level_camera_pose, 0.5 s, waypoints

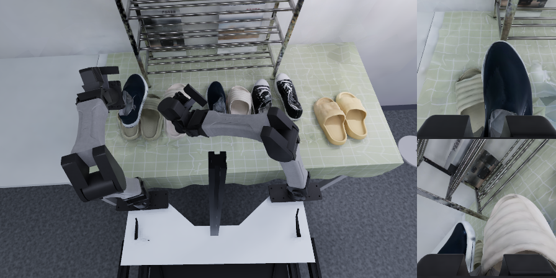R -175 703 508, -30 36 89, 62 78 -11, 9. L -350 712 518, -2 72 70, 100 -1 4, 8. Camera 879, -1 89 45, 100 1 0
R456676377470536589562578489009 L412678379498572570600499504008

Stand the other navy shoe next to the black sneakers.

R452679377471535589561578489000 L413675381498568573600499503000
